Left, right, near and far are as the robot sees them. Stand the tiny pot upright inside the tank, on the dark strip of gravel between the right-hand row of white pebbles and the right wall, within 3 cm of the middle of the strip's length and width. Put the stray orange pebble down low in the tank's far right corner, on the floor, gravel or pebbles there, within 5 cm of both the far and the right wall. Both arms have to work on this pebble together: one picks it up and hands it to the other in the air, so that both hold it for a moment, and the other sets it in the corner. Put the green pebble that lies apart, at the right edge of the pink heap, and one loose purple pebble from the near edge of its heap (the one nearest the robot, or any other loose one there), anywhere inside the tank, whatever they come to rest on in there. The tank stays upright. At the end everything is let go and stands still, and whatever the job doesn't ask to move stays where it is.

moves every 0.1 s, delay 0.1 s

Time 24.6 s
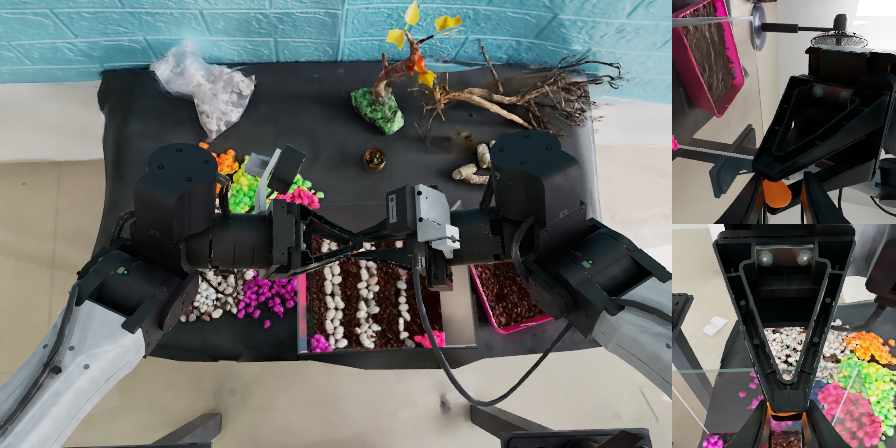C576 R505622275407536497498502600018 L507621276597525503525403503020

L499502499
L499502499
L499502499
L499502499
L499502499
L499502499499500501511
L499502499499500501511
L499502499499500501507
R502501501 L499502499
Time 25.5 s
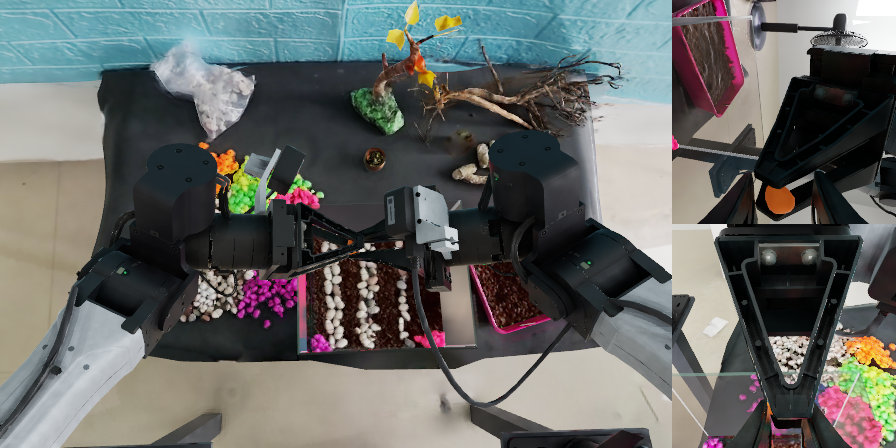C576 R505621275406535497497501600018 L507621276597525502525403503030

R502501501 L499502499
R502502501 L499502499
R502501501 L499502499
R502501501 L499502499
R502501501 L485498498
R502501501 L471495498499500502500
R506503502501503493500 L459493496496498505500
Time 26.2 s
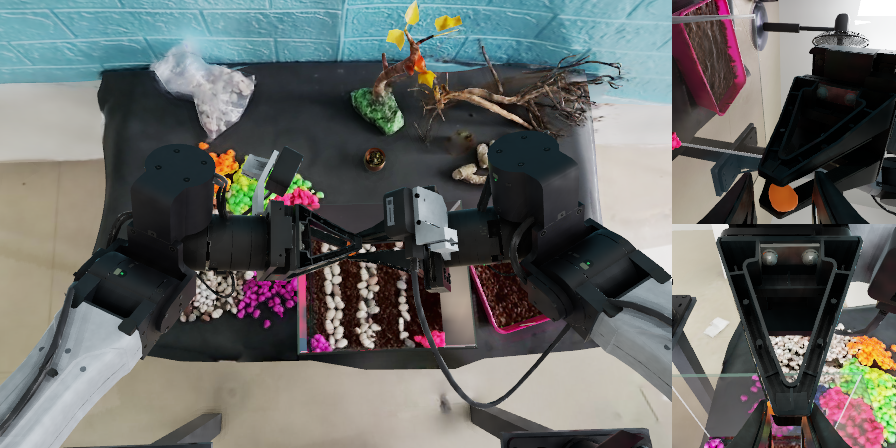C576 R504621274406535496496501600018 L505621276596527503526404504030

R509505502503505487500 L455490492494498506500
R511505502504506484500 L464489488494500506500
R515509500505507479500 L469495485491499509500
R519512499506508474500 L472502482487497512500
R521514499506509471500 L474506482484495515500
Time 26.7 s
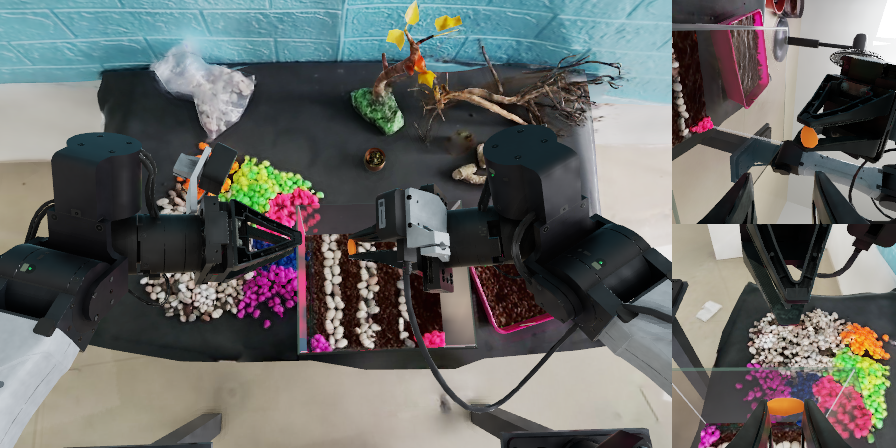C576 R505620274411545500499497600018 L490619275593537508536407512030

R524515498507510469500 L475507484484492517500
R527517498507511467500 L478509486483491518500
R529518498507511466500 L480511487483490519500
R530516499507511466500 L481512489483489519500
R531517500507512466500 L481512490482488520500
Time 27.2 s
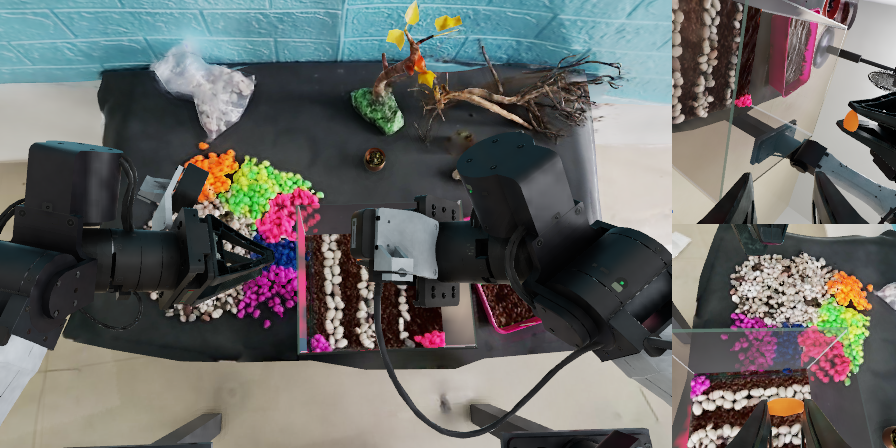C576 R507620273428569512503486599018 L482622271582556508552420531030

R532519501507512465500 L483512489482488520500
R532521502506512465500 L484512490481487520500
R533524504506513464500 L486515489481487520495
R534525505506513464500 L486517490480486520495
R535526504506513464500 L487519491479486520500
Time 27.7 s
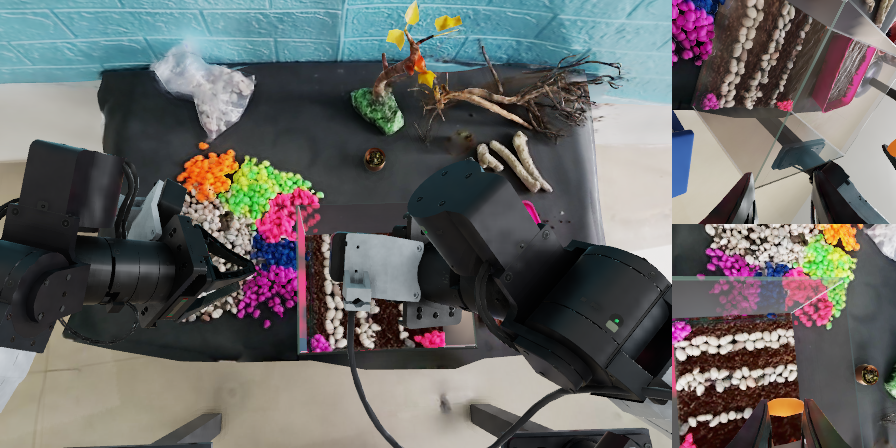C576 R511622271455585525505474596018 L476625267566575507563440550028

R535526505507513465500 L488518492479486521500
R535529507508513465500 L489518492480486521500
R536531508508513465500 L489518492480485521500
R536538511509513465500 L490519491481485521500
R537542513510512466500 L490519491481485521500
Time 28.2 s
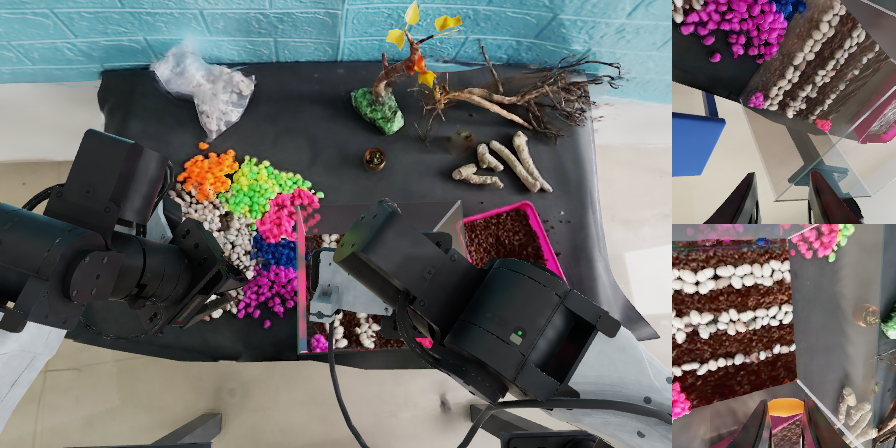C576 R515631271488593535503466594018 L473631265546589498567467567026

R533532511508510473500 L492514493485488516500
R534535511507508476500 L492512493486488515500
R532537512507507478500 L493510493487489514500
R532545513506506477500 L495511493487490515500
R527538512505505481500 L496510493488491512500
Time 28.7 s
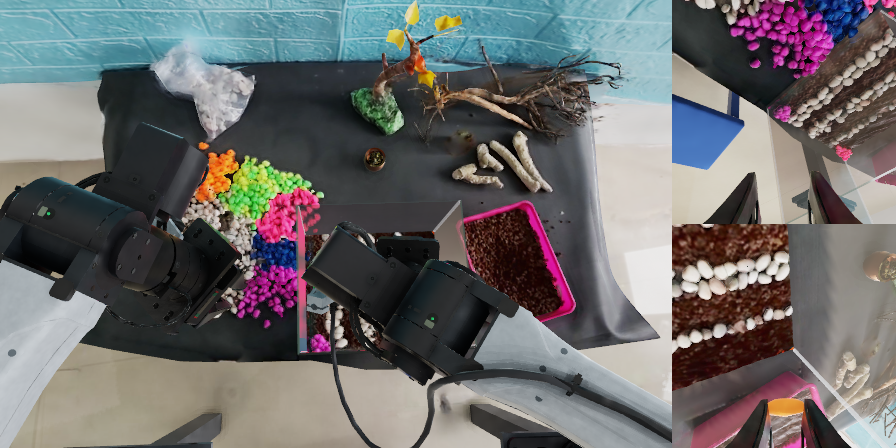C576 R521644274513590541502459591018 L471635263531595490563488577026

R526537514505504483500 L496507494491493509500
R526536516506504485500 L495504495493494506500
R526535515506504486500 L497502496494496504500
R528535515504503486500 L498502496495497504500
R527530515504503488500 L498502496495497504500
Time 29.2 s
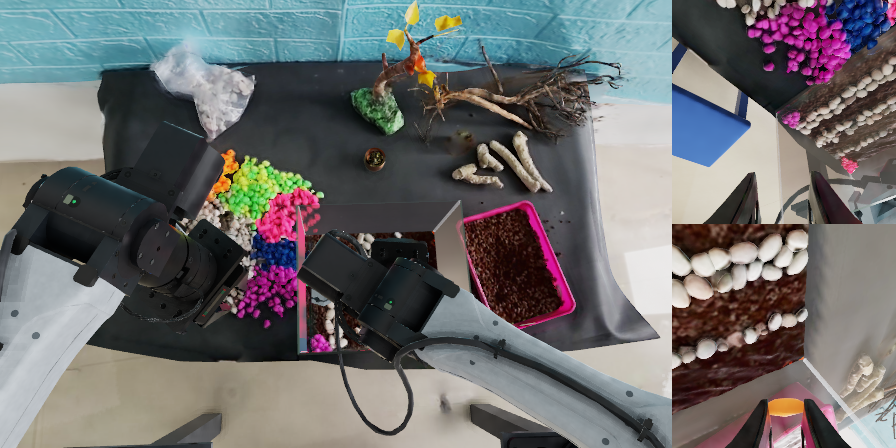C576 R524659278524587543500456590018 L471636263526596486560495580026

R526525515504502489500 L498503496495497504500
R524518511503501489500 L498503496495497503500
R523516508502500489500 L498503496495497503500
R523515507502500490500 L498503496495497503500
R525516506501501489500 L498503496495497503500
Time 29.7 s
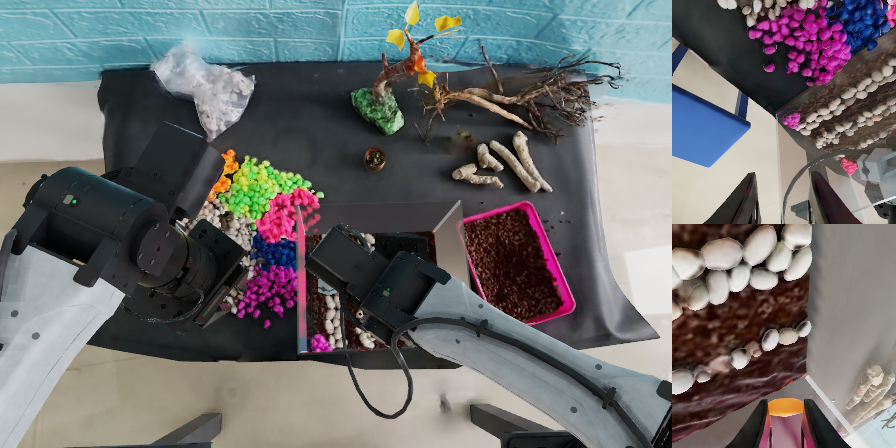C576 R526665281525586545501453588018 L471636263525596487560495580026

R526517506501501489500 L498503496495497503500
R525516506501501489500 L498503496495498503500
R525515505500500489500 L498502496495498503500
R525514505500500488500 L499501497496499502500
R525513503500501488500 L499500498498499501500
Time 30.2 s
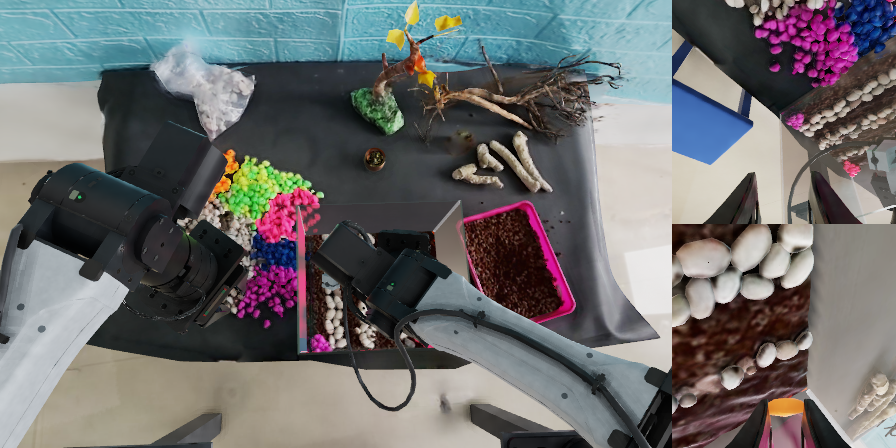C576 R527669284525585546501453588018 L470637262524596484559498581026

R525511501500501488500
R525510500500501488500 L500501498
R524508499500501488500 L500501498
R524508499500501488500 L500501498
R524507499499501488500 L500501498
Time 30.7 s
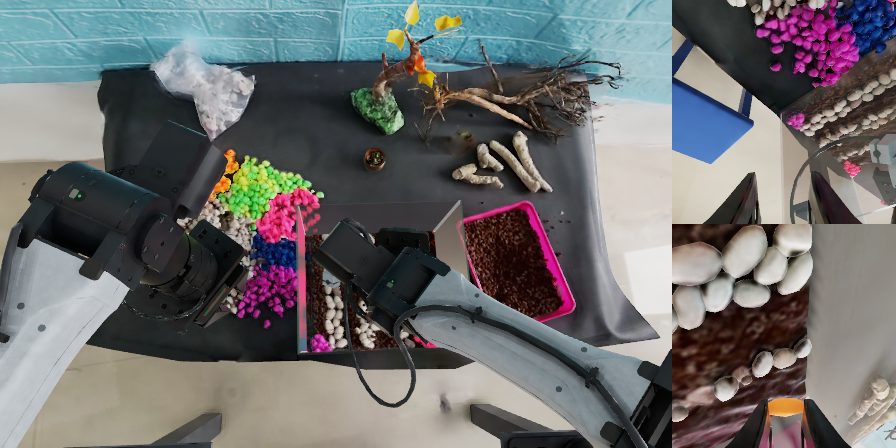C576 R528670284525585546501452588018 L470637262524596484558499581026

R524508499499501488500 L500501498
R524508499499501488500 L500501498
R524507499499501489500 L499501498
R524507499499501489500
R524507499499501489500
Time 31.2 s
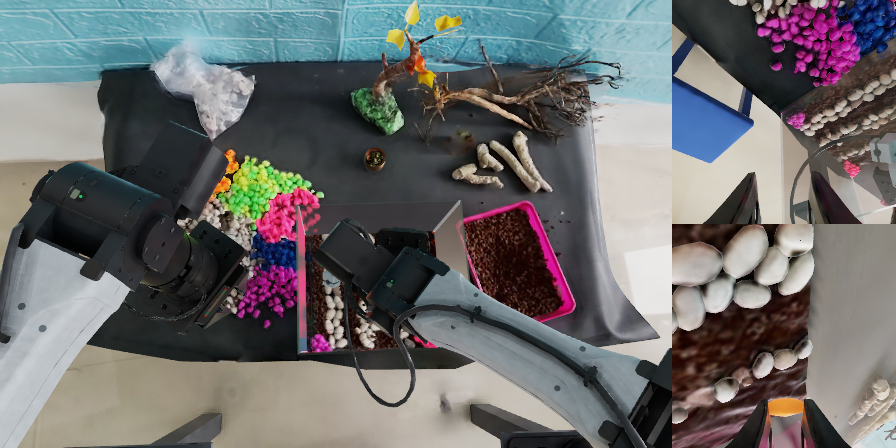C576 R528670285525585546501452588018 L470637262524596484558499581026

R524507498499501489500
R524507498499501489500
R524507498499501489500
R524507498499501489500
R524506498499501489500
R521505498500501490500
R515503498500500492500
R510502498499500494500
R509502498499500494500
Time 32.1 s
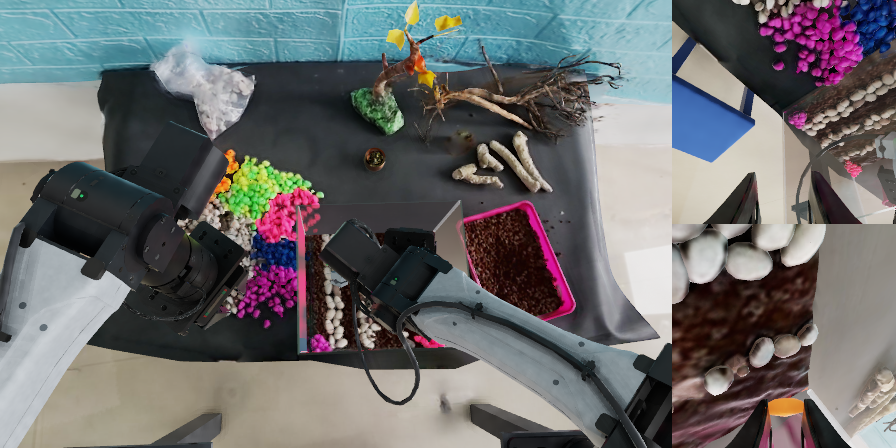C576 R531672285529584546499452588018 L470637262524596483558500581026

R509502498499500495500
R508502498499500495500
R508501498499500495500
R508501498499500495500
R508501498499500495500
R508501498499500495500
R508501498499500495500
R507501499500500496500
R505500500
R503500500
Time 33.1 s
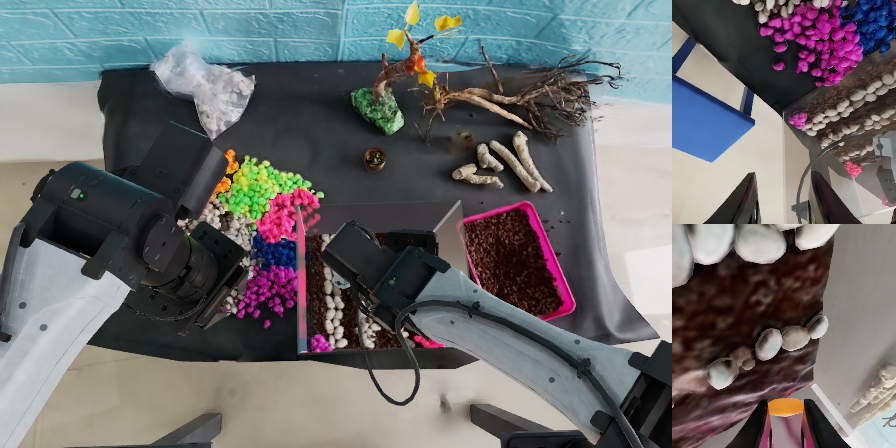C576 R533672284532583546497452588018 L470637262524596483558500581026

R502500500
R502500499
R502501499
R502501499
R502501499
R502501499
R502501499500500499514
R502501499500500499512
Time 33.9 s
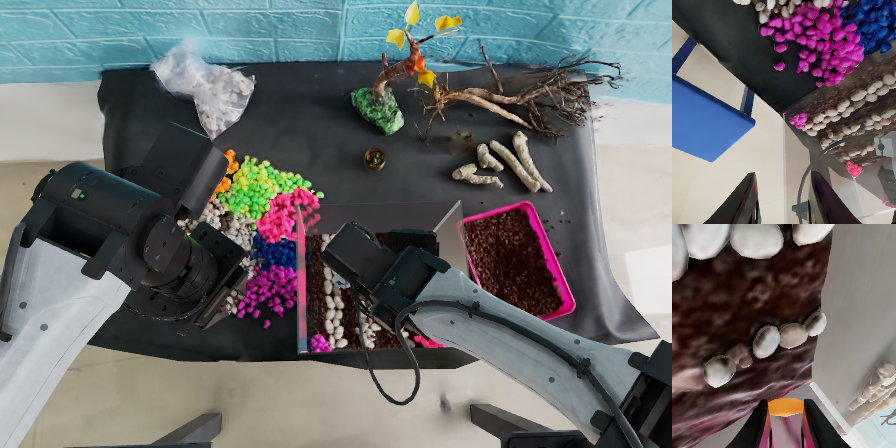C576 R533672285533582546497452588020 L470637262524596483558500581026

R501500500500500499507
hold
hold
hold
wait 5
R494487494
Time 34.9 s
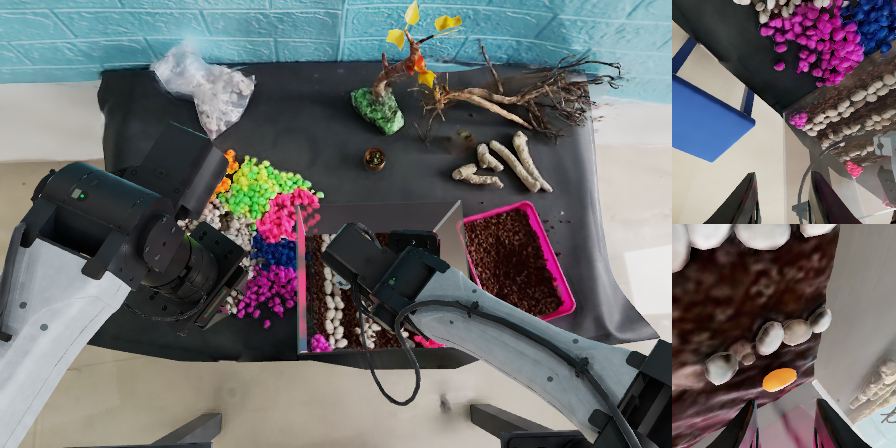C576 R534672284534582546497452588029 L470637262524596483558500581026

R490473489
R486454487500500501500
R482439486500501503500
R485427491500501504500
R489421494499501504500
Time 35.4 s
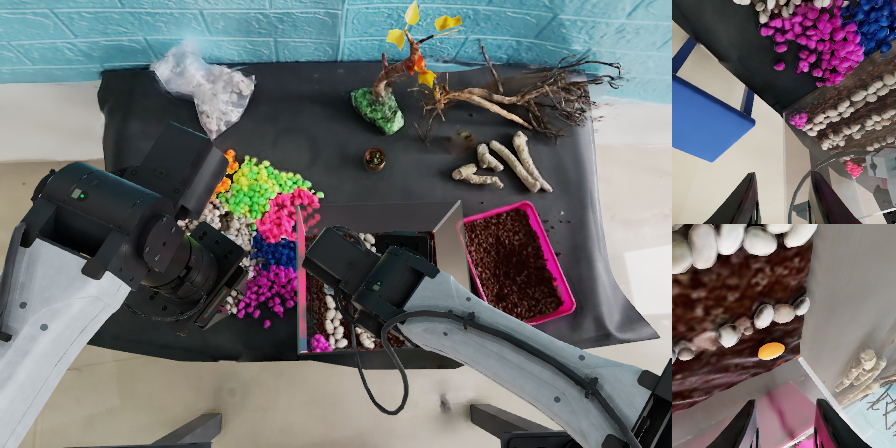C576 R529662282534582546494453588029 L470637262524596483558500581026

R493423503496500504527
R495428509494498504527
R495440522491495505515
R497456533488493504500
R496482536486491503500
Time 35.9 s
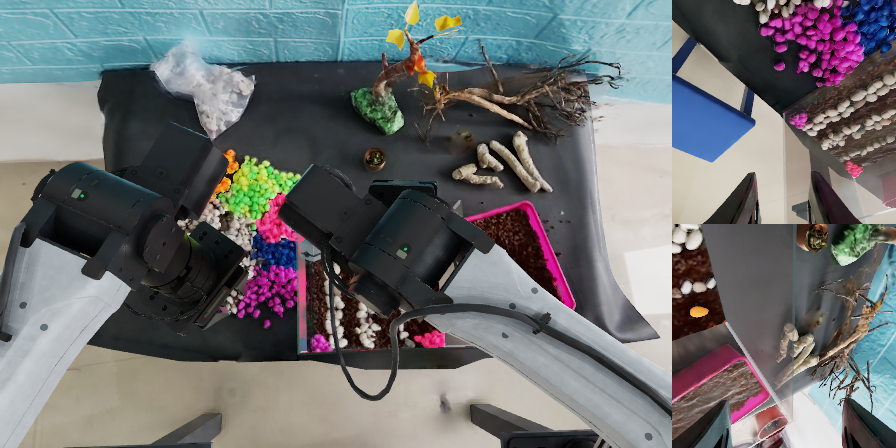C576 R522631290525584548498451587056 L470637262524596483558500581026

R494498533486488504500
R493505522487488504500
R489513521488488507500
R485519523489488509500
R485524523490489509500
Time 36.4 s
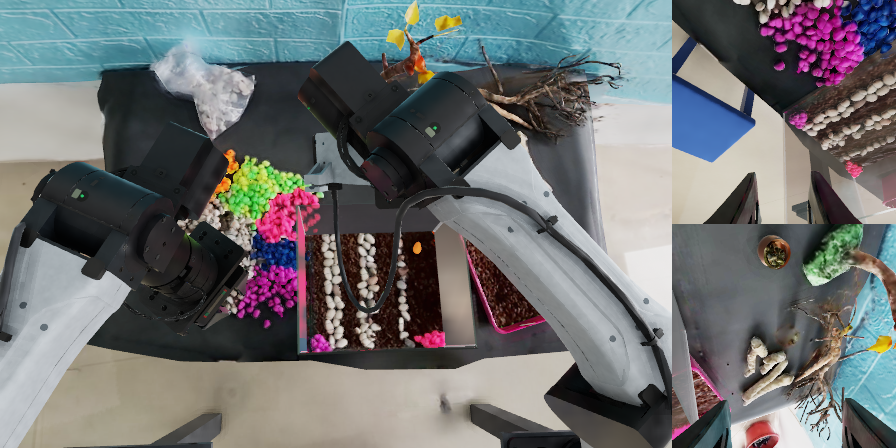C576 R521630306519590539492462592056 L470637262524596483558500581026

R484530522491489509500
R483534519492490509500
R481536520493490510500
R481539518493492510500
R482540516493493508500
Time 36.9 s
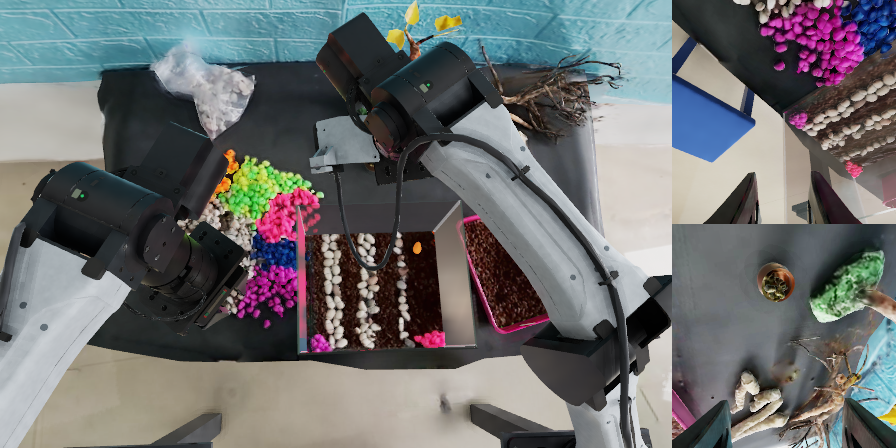C576 R520642314511595530485472595056 L470637262524596483558500581026

R483536512494494508500
R484526509496495507500
R485518507498496507500
R487515506498497507500
R489515505498497506500
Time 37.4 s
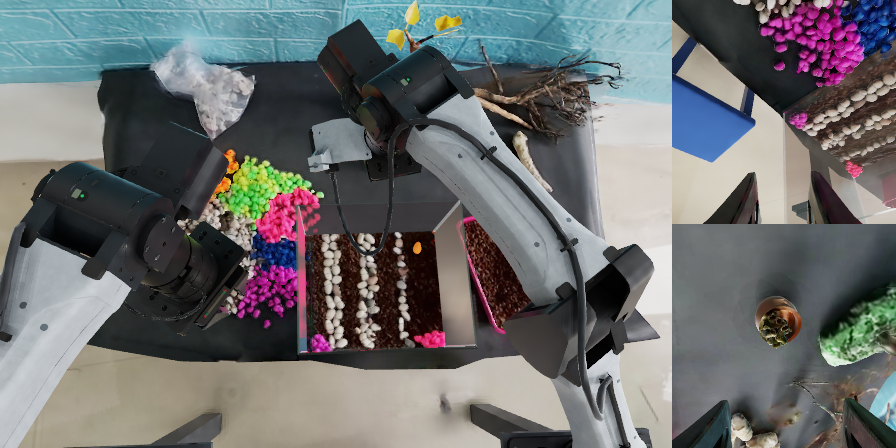C576 R518654318508597525480477595056 L470637262524596483558500581026

R491517504497498506500
R492516503497498505500
R491515502497498505500
R491514502497498505500
R491514502497498505500
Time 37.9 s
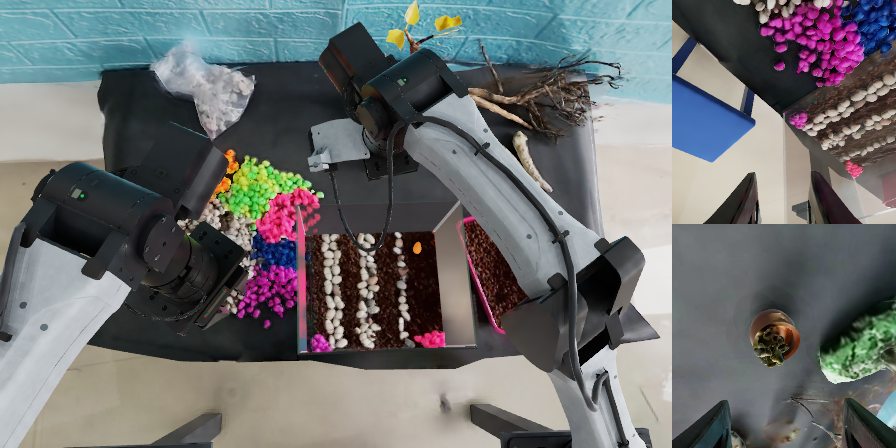C576 R517658319506597523479478595056 L470637262524596483558500581026

R492512501497499505500
R492509501498499504500
R492505501499499504500
R492504500499499504500
R492503500499499505500
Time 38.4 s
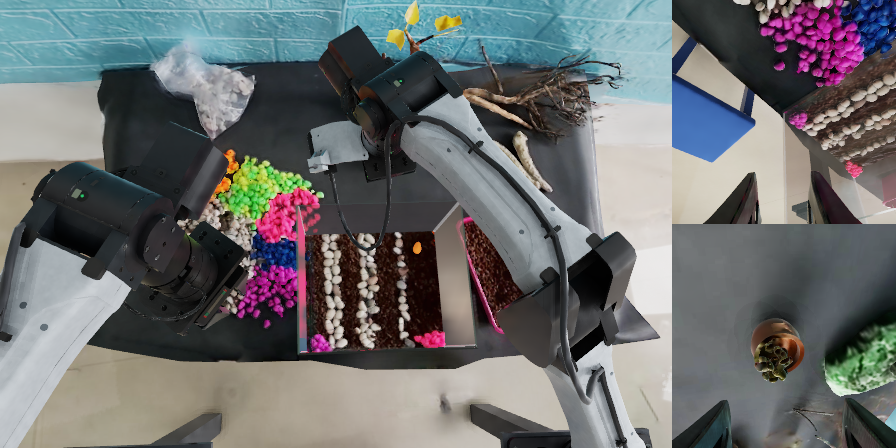C576 R517661319505597522479480596056 L470637262524596483558500581026

R492502500499499505500
R492503500499499504500
R493502500499499504500
R493502500499499504500
R493502500499499504500
R493501500499499504500
R493501500499499504500
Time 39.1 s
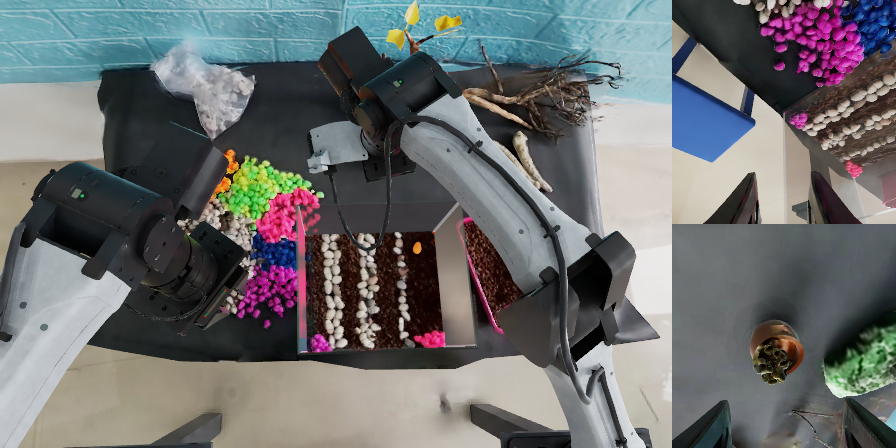C576 R516661320505597522478480596056 L470637262524596483558500581026

R493501500499500504500
R494501500499500504500
R494501500499500504500
R494501501499500503500
R494501501500500503500
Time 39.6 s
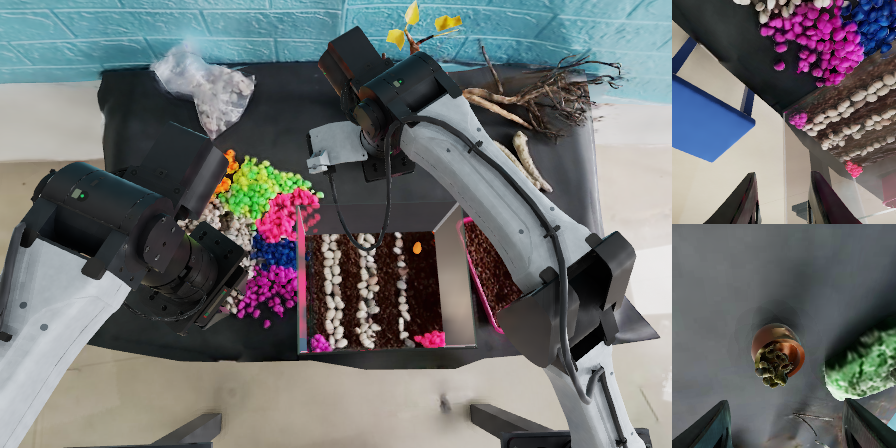C576 R516661319504598521478480596056 L470637262524596483558500581026

R495501501500500503500
R495500501500500503500
R496500500499500503500
R495500500499500503500
R496500500499500503500
R495500500500500503500
R495499501500500503500
R495499500500500503500
R496499500499500503500
R496503500500500501500
R496505500500500500500
R496508500501500498500
R497509500
R497510501501500497500
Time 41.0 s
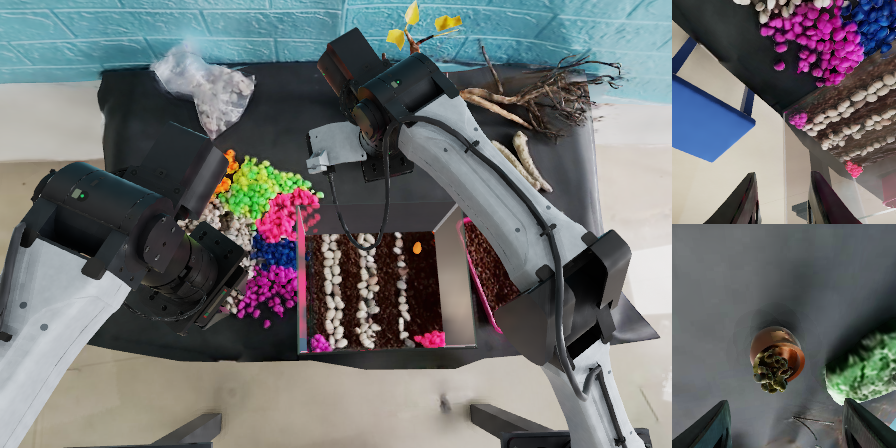C576 R516662320505598521478480596056 L470637262524596483558500581026

R496511500501500496500
R495512500501500496500
R494509500502500497500
R495505501503500497500
R495503502503501497500
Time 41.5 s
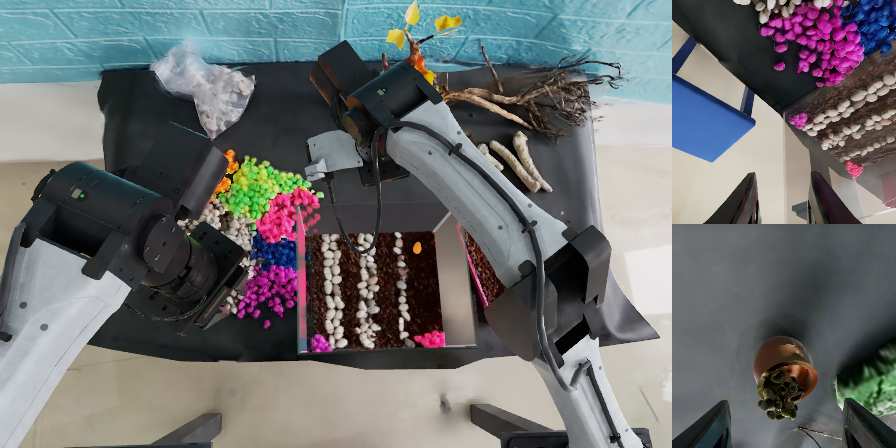C576 R516667320511597521476482595056 L470637262524596483558500581026

R496507502503501496500
R496507501502501497500
R497507500501501497500
R497506501
R497506501502501498500
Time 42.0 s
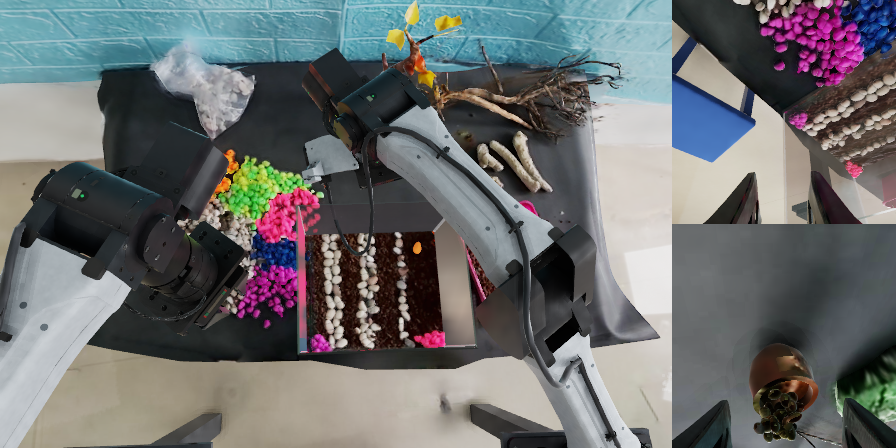C576 R516670320515596523475481595056 L470637262524596483558500581026

R497506500
R497508500502501498500
R497510500
R498513499501501497500
R498514499500501497500
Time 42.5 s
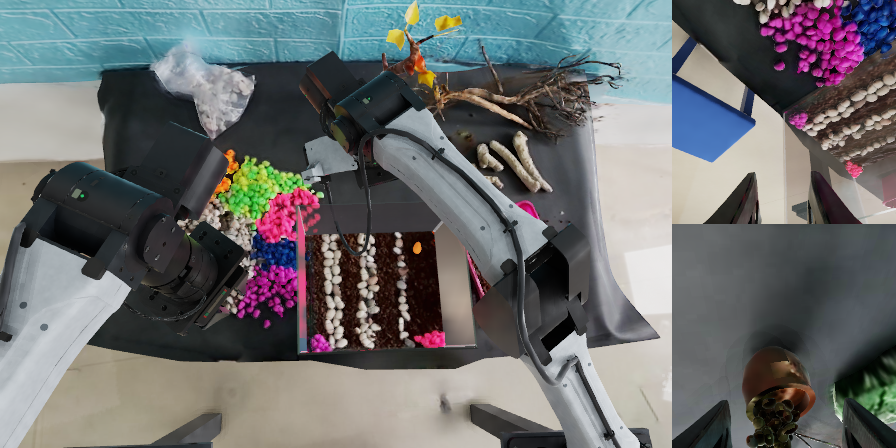C576 R517671321518595525475480595056 L470637262524596483558500581026

R498513499
R497509499
R496502500
R495498500
R495498500
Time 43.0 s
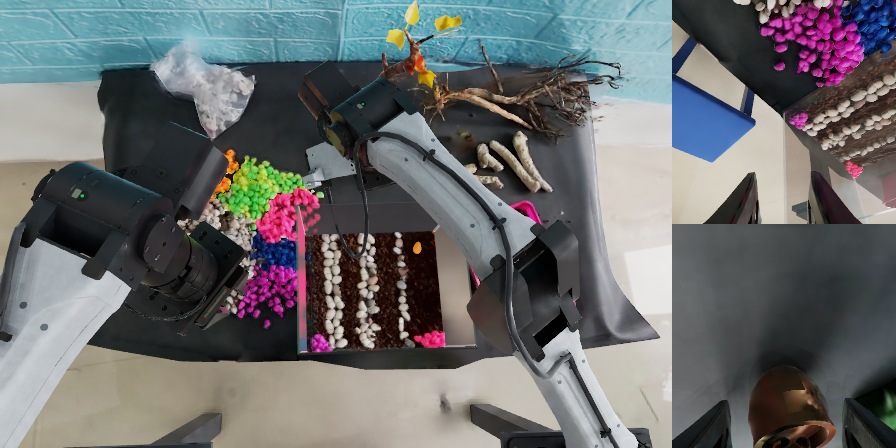C576 R517675321521595524475482595056 L470637262524596483558500581026

R495498500
R495498500
R494498500
R494498500
R495498500
R495498500
R495498500
R495498500
R495498500
R495498500
R496498501
R496498501
R496498501
R496498501
R496498501
R496498501
R497499501
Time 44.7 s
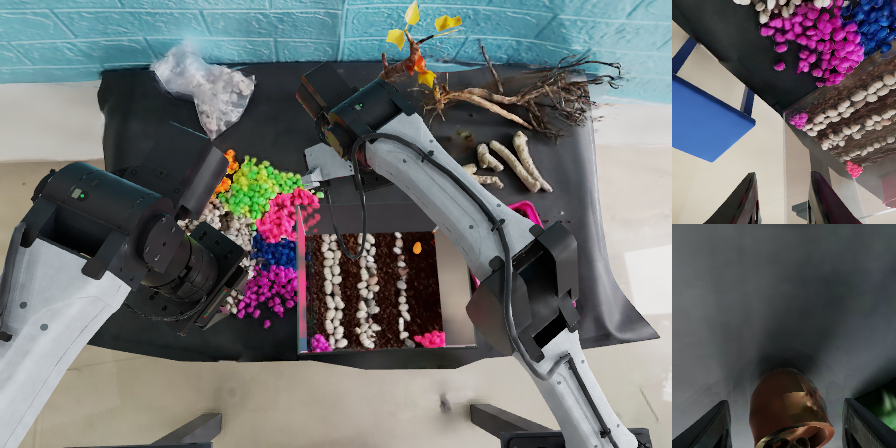C576 R517675321521595524475481595056 L470637262524596483558500581026

hold
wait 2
R499500501501500500495
R499500501501500500495
R499500501501500500494
R499500500500500500494
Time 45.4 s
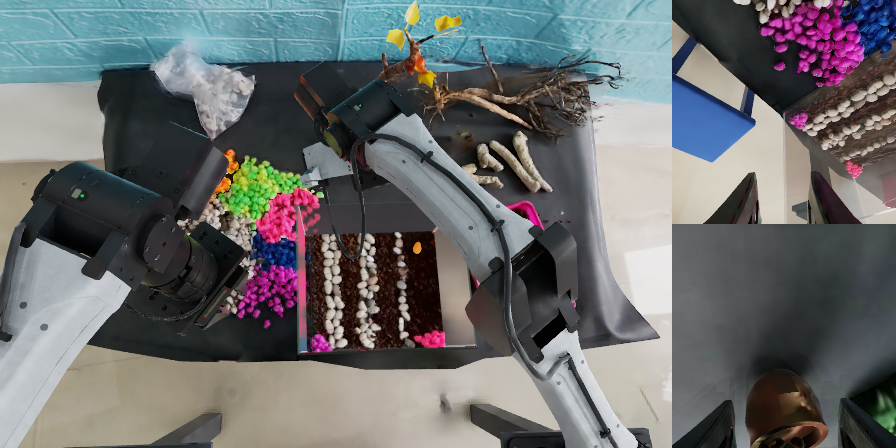C576 R516675321520595525475480595051 L470637262524596483558500581026

R500500499500500500494
R500501499500500500494
R500501499500500500494
R501501499500500499494
R501501498499500499494
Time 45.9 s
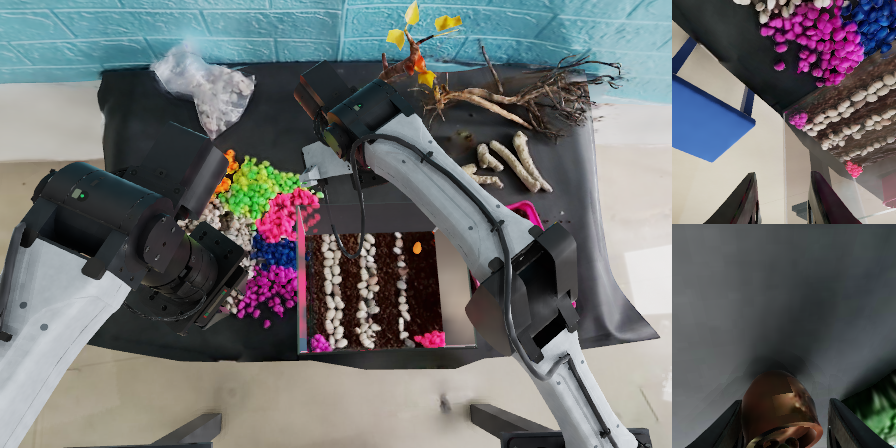C576 R516675321520595526475479595041 L470637262524596483558500581026

R501501498499500499494
R501501498499500499494
R501501497499500499494
R501501497499500499495
R501501497499500499495
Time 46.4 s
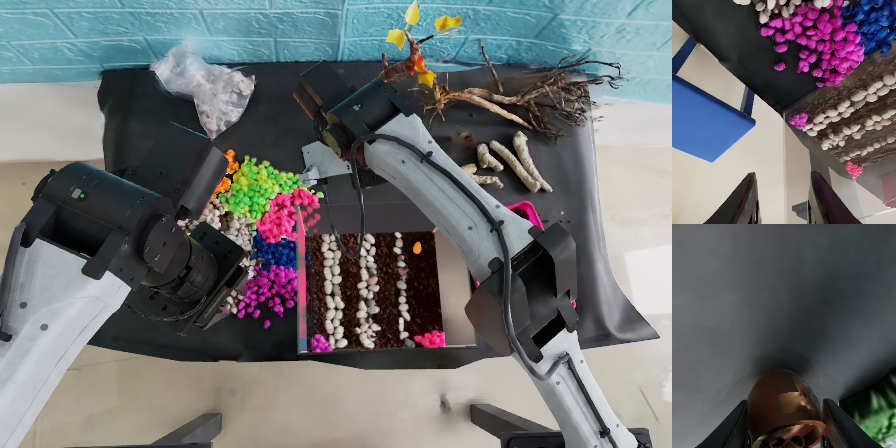C576 R516674322520594526475479595036 L470637262524596483558500581026

R502501497499500499507
R502501497
R502501498
R502501498
R502501498
R502501497
R502501497
R502501497
R502501498
R502501498
R502501498
R502501498
R502501498
R502501498
R502501498
R502501498
R502501498
R502501498
R502501498
R502501498
R502501498
R502501498
R502501498
R502501498
R502501498
R504484498500500500500
R507467499501500501500
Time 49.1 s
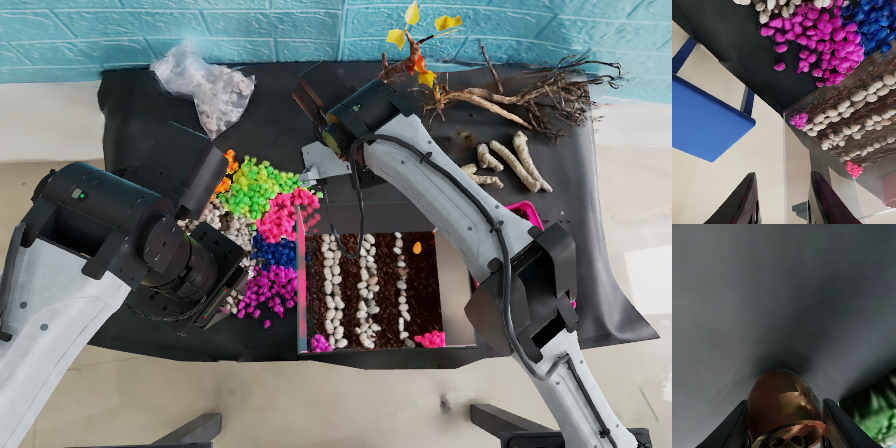C576 R516674321520594526475479595036 L470637262524596483558500581026

R512445498503501504500
R515424499507501507500
R512431500507501507500
R513424493507502507500
R512426484506502506500
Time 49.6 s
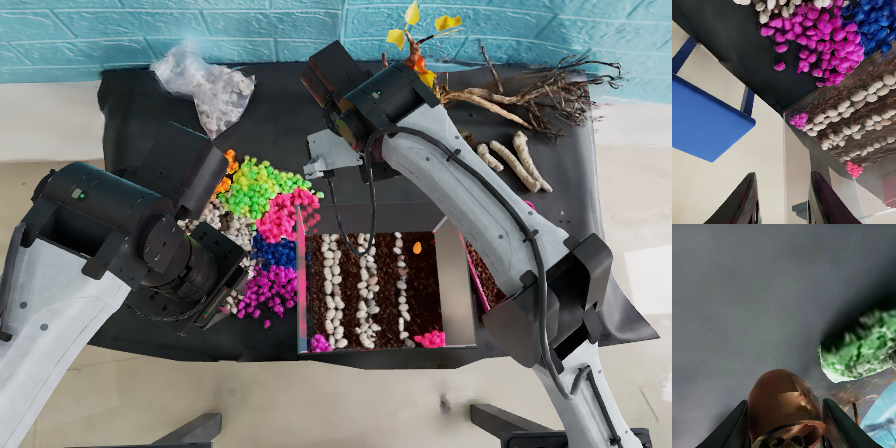C576 R518660321518594530477475594036 L470637262524596483558500581026

R513427469503503505500
R514423460503505504500
R514434453502506504500
R513450450501506502500
R515464451500506501500
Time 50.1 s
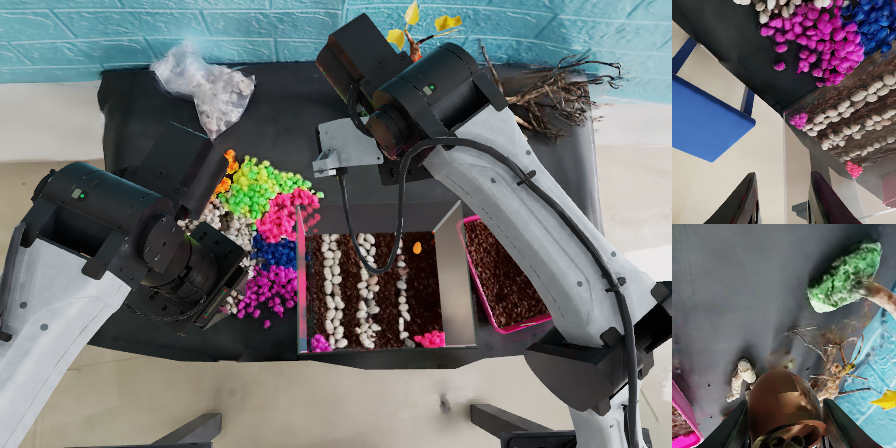C576 R522637311515593533483470594036 L470637262524596483558500581026

R512475466500505501500
R513482467500506501500
R514487463500507501500
R515489454500508500500
R509485466502506502500
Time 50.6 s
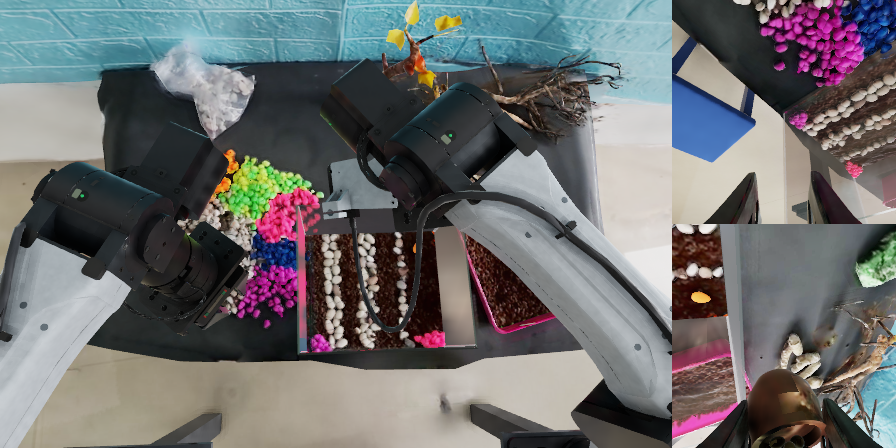C576 R526633295520594527487475596036 L470637262524596483558500581026

R507492470502507502500
R509504471500508501500
R511515465498508499500
R506509473500506500500
R502511480502505502500
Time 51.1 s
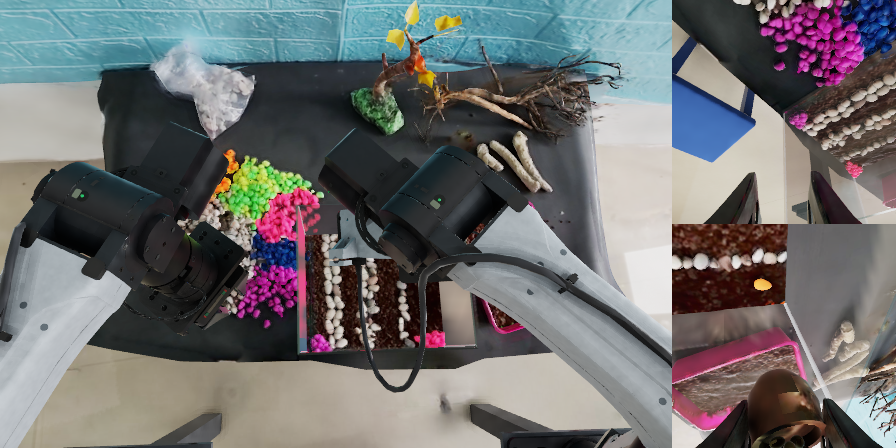C576 R529638281526594521493480598036 L470637262524596483558500581026

R501516484503506504500
R503525481502506503500
R500518486502504504500
R497520491503503505500
R497523494504503506500
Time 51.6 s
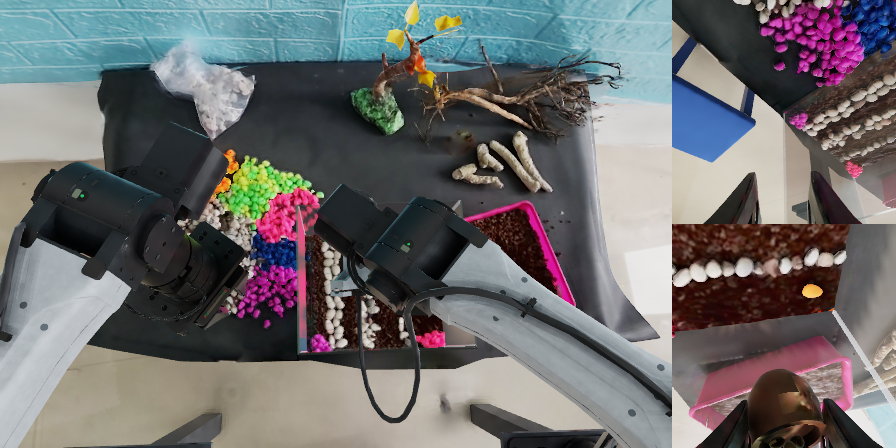C576 R531649274531593518497482598036 L470637262524596483558500581026

R499525493503503505500
R498524494503502506500
R496520498503501506500
R497518499503501506500
R497509500502501506500
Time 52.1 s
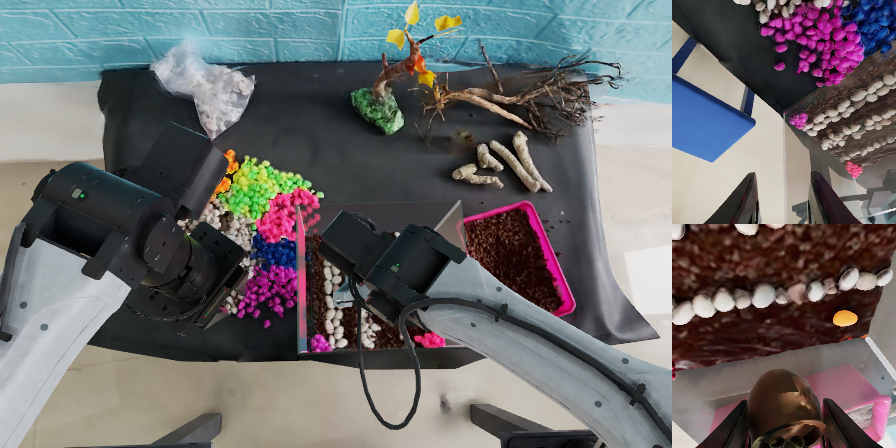C576 R532661271531593518499482598036 L470637262524596483558500581026

R497508500502500505500
R498508499501500504500
R500509498501500504500
R500508498500500503500
R500508498
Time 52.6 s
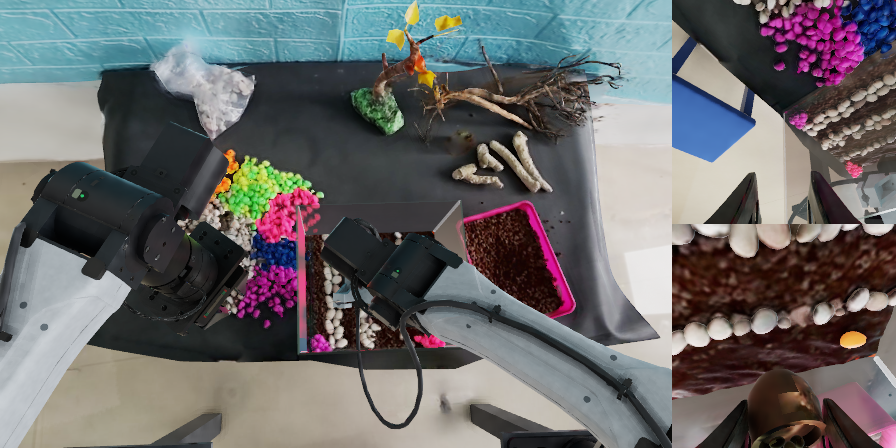C576 R532666271529594520499480598036 L470637262524596483558500581026

R500507498
R501509497
R502509497
R501507497
R502505497
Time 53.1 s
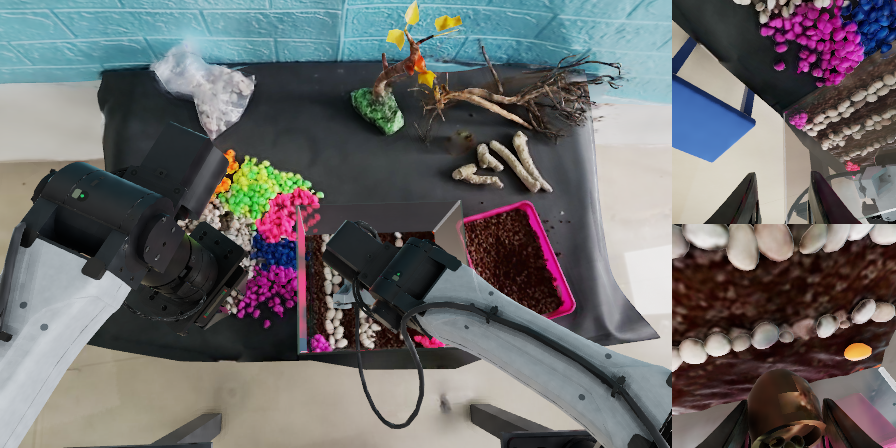C576 R531668272527594521500478598036 L470637262524596483558500581026

R502504497
R503504496
R503504496
R503504496
R503503496
R503503496
R503503496
R503503496
R503503496
R503503496
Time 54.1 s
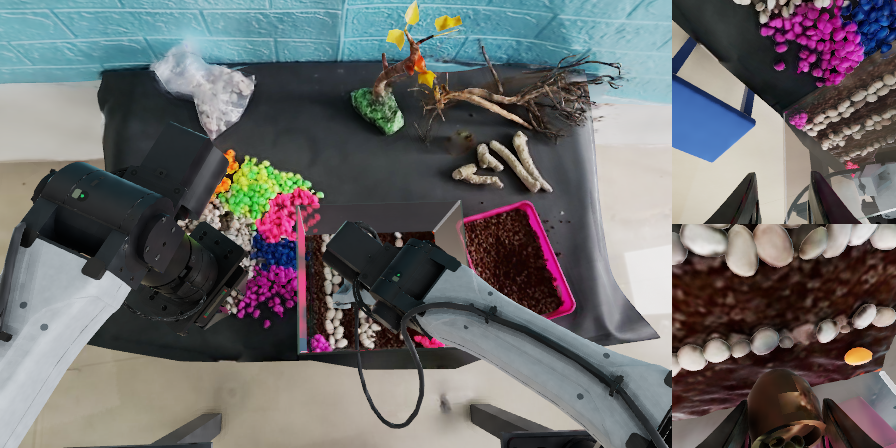C576 R531669272527594521500478598036 L470637262524596483558500581026

R501501497
hold
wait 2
R500500501
R500502501
R500504500
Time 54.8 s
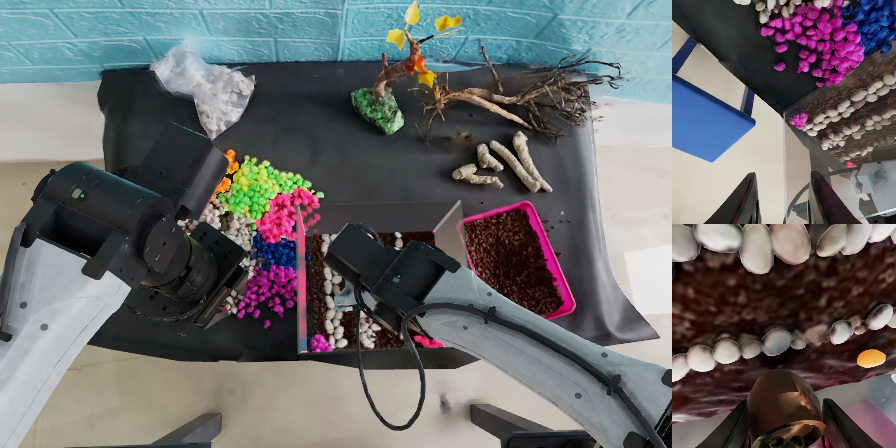C576 R532670271527594519500480598036 L470637262524596483558500581026

R500506500
R500507500
R500507500
R500508500
R500508500
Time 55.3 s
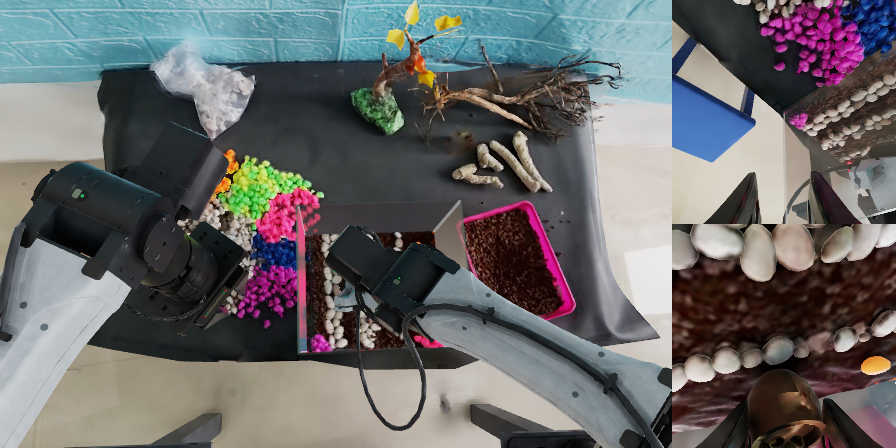C576 R532671271526594520500479598036 L470637262524596483558500581026

R500506500
R500505500
R500500500
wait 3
R500500500500500500521
R500500500500500500521
